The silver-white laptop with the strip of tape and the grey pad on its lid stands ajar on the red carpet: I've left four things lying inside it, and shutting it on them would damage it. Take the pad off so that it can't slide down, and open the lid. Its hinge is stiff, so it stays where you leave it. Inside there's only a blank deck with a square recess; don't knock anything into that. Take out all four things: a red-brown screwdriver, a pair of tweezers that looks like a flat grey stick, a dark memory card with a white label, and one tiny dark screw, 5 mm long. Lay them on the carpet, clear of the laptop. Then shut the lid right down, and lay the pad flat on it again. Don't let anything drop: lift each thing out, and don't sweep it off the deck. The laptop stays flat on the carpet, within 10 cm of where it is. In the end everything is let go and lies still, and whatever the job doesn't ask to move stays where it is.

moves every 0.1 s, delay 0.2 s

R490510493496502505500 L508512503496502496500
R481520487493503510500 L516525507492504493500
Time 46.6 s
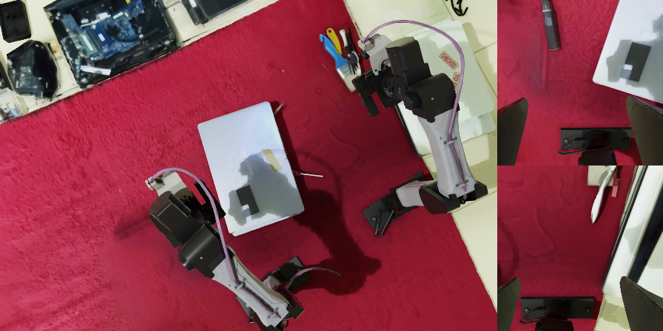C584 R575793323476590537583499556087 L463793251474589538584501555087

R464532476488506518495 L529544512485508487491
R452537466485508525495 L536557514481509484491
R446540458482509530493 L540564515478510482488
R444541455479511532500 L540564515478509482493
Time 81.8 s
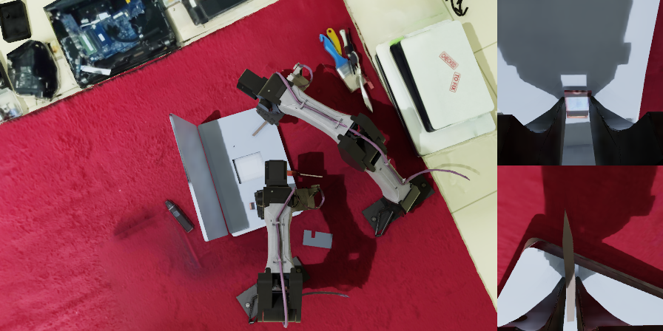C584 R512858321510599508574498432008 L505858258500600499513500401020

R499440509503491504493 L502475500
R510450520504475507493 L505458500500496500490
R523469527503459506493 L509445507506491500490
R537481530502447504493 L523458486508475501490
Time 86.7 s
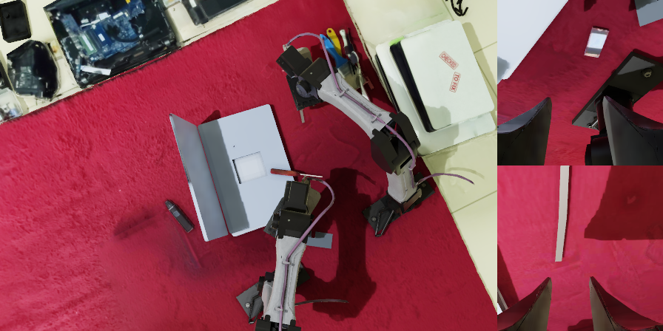C584 R539849328497599513594499533033 L516840239501600502589500453045

R508480455505470509500 L459496557507453500500
R508479456506470509500 L462497565505461500500
R507480455506470509500 L467498573504472500492
R507482455506470509500 L469498575503480501492
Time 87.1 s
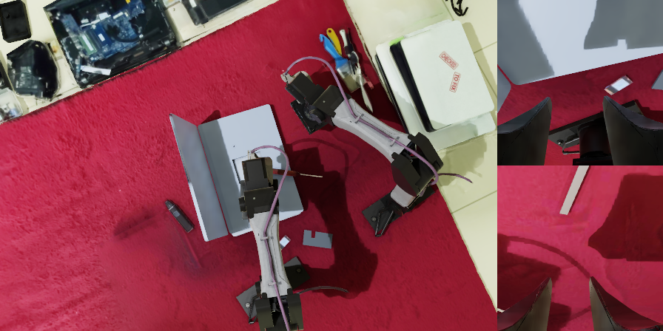C584 R543848313488598514582502557033 L502840256499600508600500506045

R503484455506469510500 L470498577503486501490
R500485454505469510500 L470498576503488501494
R487486457505469510500 L472505568502489501493
R477487460505469509500 L474511562502490501500
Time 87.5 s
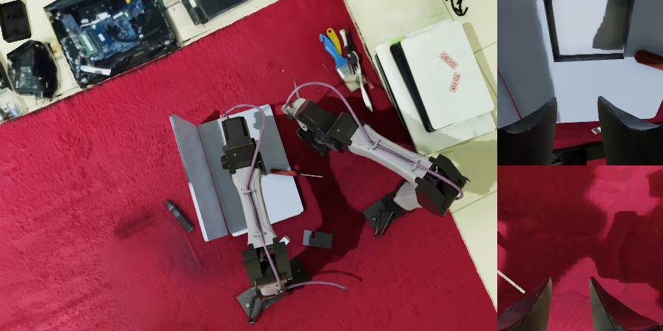C584 R546847299479597513562503578033 L494841283498600510597499526034

R466489468504473508506 L481519540501493501500
R462491474503477507506 L486525522501495501500
R457492480503480507506 L490521508501496501500
R452489483503481508500 L492516502500497501500
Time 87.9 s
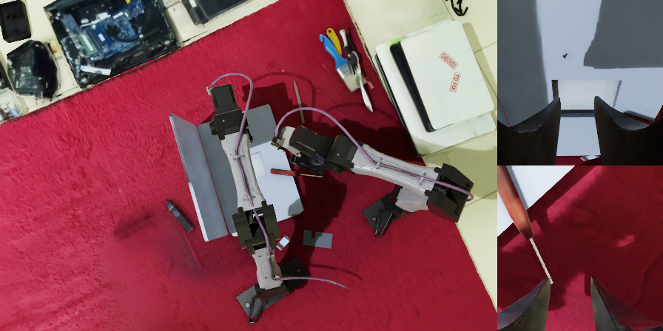C584 R540847287471595509537502593037 L488846301498599511595499533029

R456491486503484509500 L494513495498498501500
R463497489502486508500 L494510494497498501500
R476500492501491506500 L494508495497498501500
R484499494501493505500 L494506495498498501500
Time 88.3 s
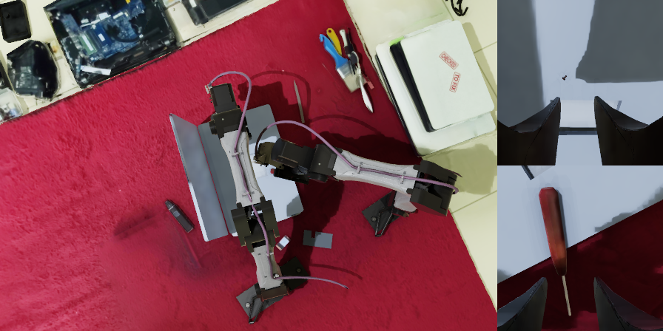C584 R528850283467594506521501598041 L488850304497599513594498534029

R489493495501495505500 L494506495
R493491494500496504500 L494506495
R495492494500496503500 L494505495
R495491494500496503500 L494505496
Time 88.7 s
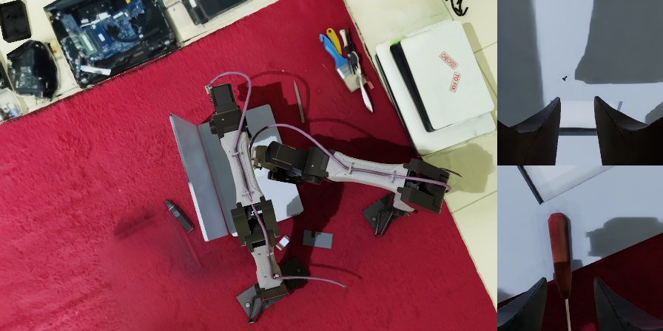C584 R524853283465593506517500598041 L488850304497599513594498534029

R495491494500496503500 L494505496
R495491494500496503500 L494505496
R495491494500496503500 L494505496
R495491494500496503500 L494505496
R495491495500497503500 L495505496
R496492497500498503500 L497504497
R496492499500499503500 L499503498
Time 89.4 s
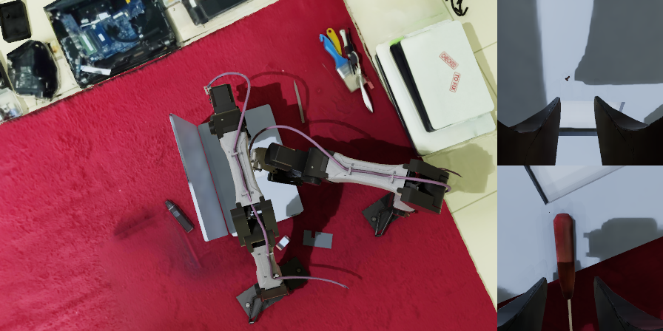C584 R524853282465593505515500599041 L487850303496599512594499535029

R497492500500500503500 L499503499
R497492500500500503500 L499503499
R497492500500500503500 L499502499
R497492500500500503500 L500502499
R497492500500500503500 L500502499
R497492501500500503500 L500502499
R497492501 L500502499
R497493501 L500502499
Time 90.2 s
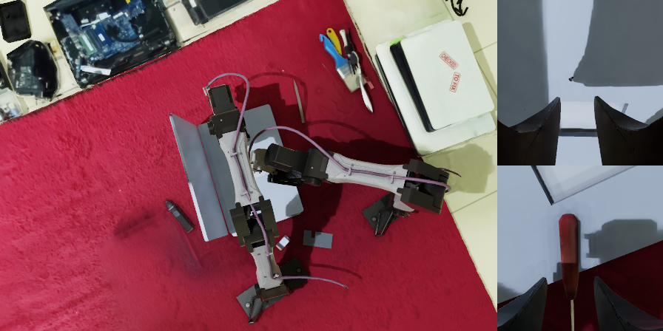C584 R524853281464593504514501599041 L486851303496599512594500535029

R497493501
R497493502
R498494502
R498494502
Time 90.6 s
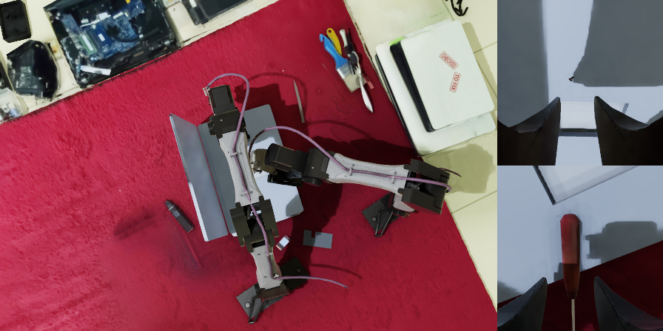C584 R524852281464593504514501599041 L486851302496599511594500535029

R498495502
R498495502
R498495502
R498495502
R498495502
R498495502
R498495502
R498496501
R498497501
R498498501
R498498501
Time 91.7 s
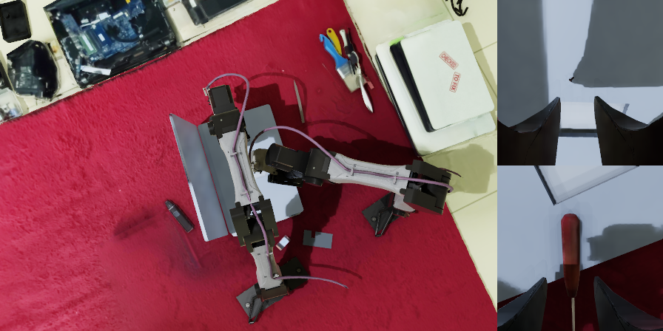C584 R523851281463593504514501599041 L486851302496599511594500535029

R498498501
R498498501
R498498501
R499498501
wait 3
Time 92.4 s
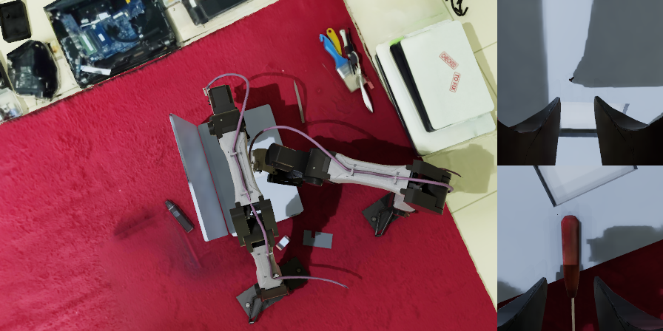C584 R523851281462592504514501599041 L486851302496599511594500535029

R498506500 L498503500
R496513500500499500500 L497505501
R497517501 L497507500
R502523499499499497500 L498508499
R507528498499499494500 L498508499
R511531497498499493500 L499507499
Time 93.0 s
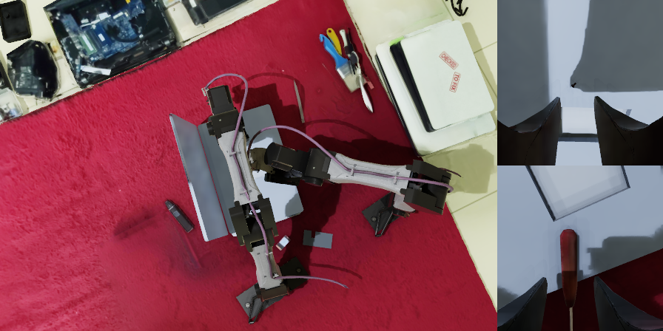C584 R519850282457590505513500599041 L485853303496599512593500536029

R513529497498500493500 L499506499
R513524496498500493500 L499504499
R512522496498500493500 L499504500
R512521497498500493500 L499504500
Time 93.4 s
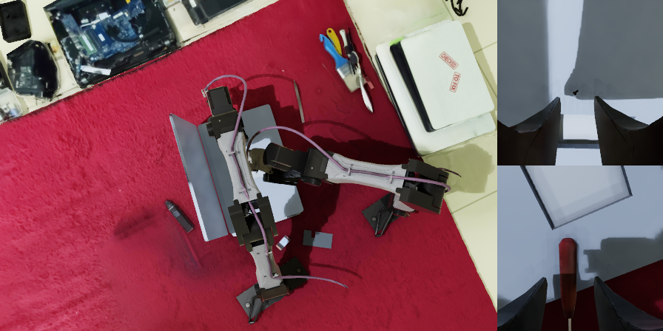C584 R519853282456590505512500599041 L485855303496599511593500536029

R512521497498500493500 L500504500
R512520497498500493500 L500504499
R512520497498500494500 L500504499
R512520496498500494500 L500504499
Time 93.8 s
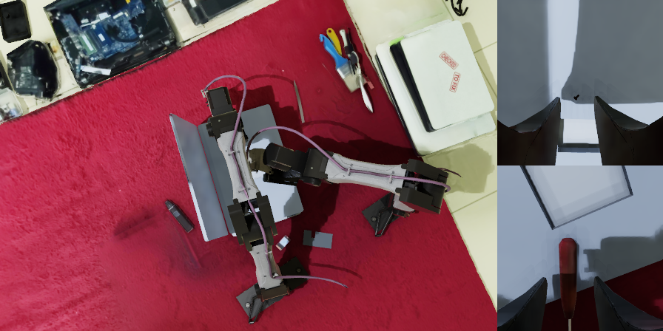C584 R519853282457590505512500599041 L485857303496599511593500536029

R512520496498500493500 L500504499
R511520497498500494500 L500504500
R511520497499500494500 L500503500
R512520497498500494500 L500502499
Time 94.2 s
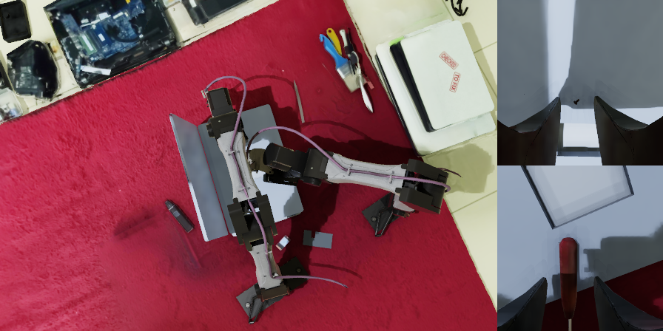C584 R519853282457590505512500599041 L485858303496599511593500536029

R512520497498500493500 L500502499
R512520497498500493500 L500502500
R512520497499500493500 L500503499
R512519497499500493500 L500502500
R512519497499500493500 L500502499
R512519498499501493500 L500502499
R512519498499501494500 L500502500
R512519498499501494500 L500502500
R512520498499501493500 L500502500
R512519498499501493500 L500503499
R512519499499501493500 L500502500
R500500500500500500500 L500500500500500500500
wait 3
R500504500
R500507500
R501510500
R503514499
R506518498
R509522498499500496500
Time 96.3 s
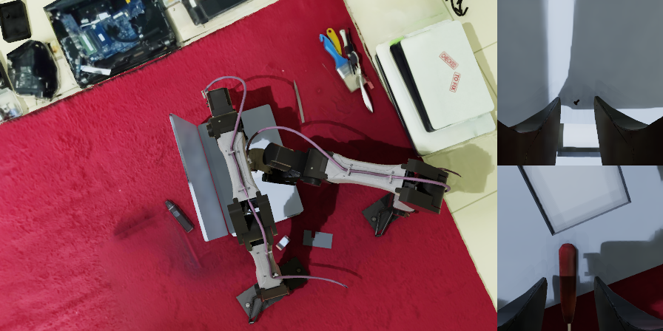C584 R517852283454589506512500599041 L485858303496599511593500536029

R511522497498500495500
R512521497498500494500
R511520496498500494500
R511520496499500494500
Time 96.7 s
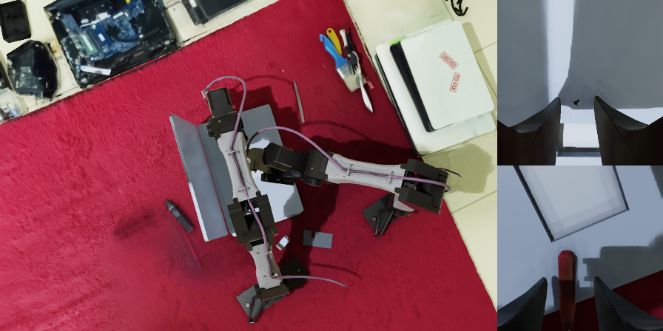C584 R516853283452588506512500599041 L485858303496599511593500536029

R511520497499500494500
R512520497499500494500
R512520497498500494500
R512519497498500494500
R511519497499500494500
R511519497499500494500
R511519497499500494500
R511519498499500494500
R511519498499500494500
R500500500500500500500
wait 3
R500504500
R500507500
R500510500
R503514499
R506518498
R509522498499500496500
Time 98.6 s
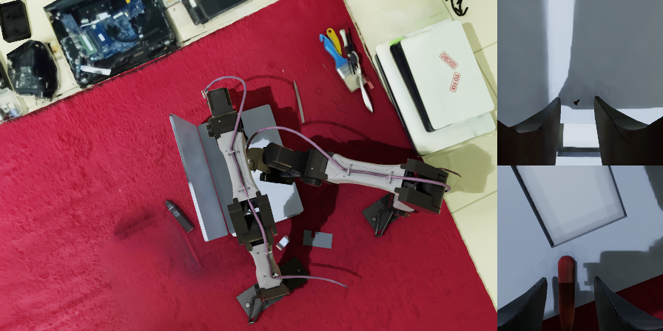C584 R514852283449586507512499599041 L485858303496599511593500536029

R511523497499500495500
R512522497498500494500
R511520497498500494500
R511520497498500494500
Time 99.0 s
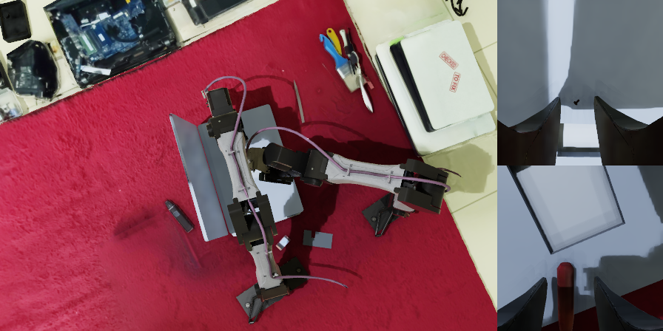C584 R513853284447585507512499599041 L485858303496599511593500536029

R511520497499500494500
R511520496499500494500
R511520497499500494500
R511520497499500494500
R511520497498500494500
R511520497499500494500
R511520497499500494500
R511520497499500494500
R511520497499500494500
R500500500500500500500
R500500500
R498497500
R499497500
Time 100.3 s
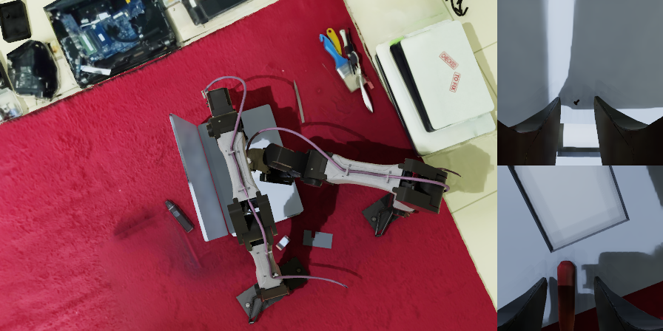C584 R514854283449586507512499599041 L485858303496599511593500536029

R500498500
R500498500
R506501498499500497500 L500502500
R513505496498501494500 L500504500
R517507495498501491500 L500504500
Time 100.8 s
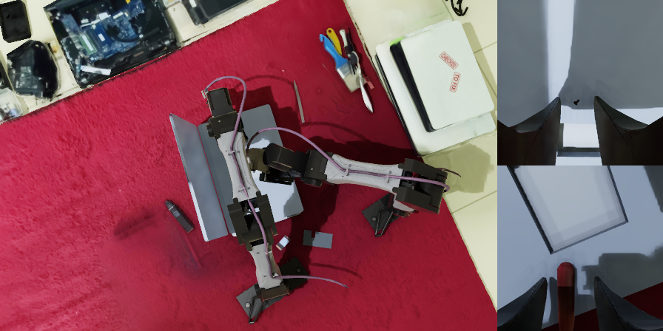C584 R514854283448585507512499599041 L485858303496599511593500536029

R517507495498502492500 L500504499
R514506496498502493500 L500504500500500500471
R512505497499502494500 L500504500500500500471
R508504498499502496460 L501504497498500500488
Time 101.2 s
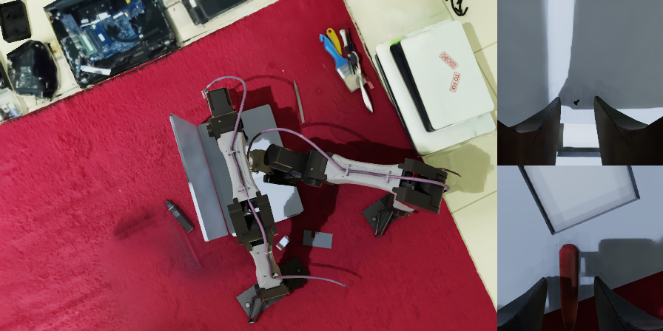C584 R519856282455589505512501599041 L485858303496599512593500537021

R504503498500502497460 L501504495
R503502498500502498480 L500504495
R503502498499502498486 L501504495
R503502499499501498486 L501504495
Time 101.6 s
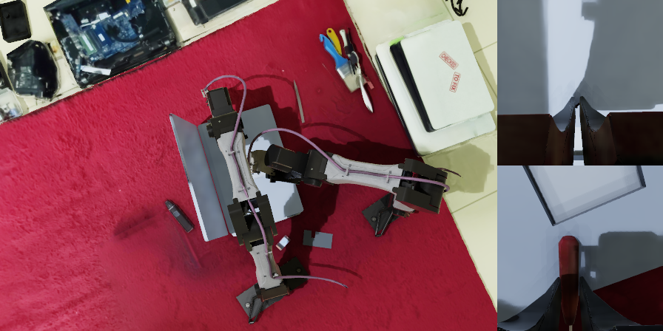C584 R520857281458591504512501599015 L485858304496599514593499537004

R503502499499501498486 L501504495
R503502500 L501504495
R503502500 L501504495
R503502500 L501504496
R503502500 L501504496
R507488501 L500490496
R512475503 L500477496
R517460509501505500490 L499459503501500501498
R516447517502508505490 L496442519508501502498
R526455534504521508490 L492447545518503505498
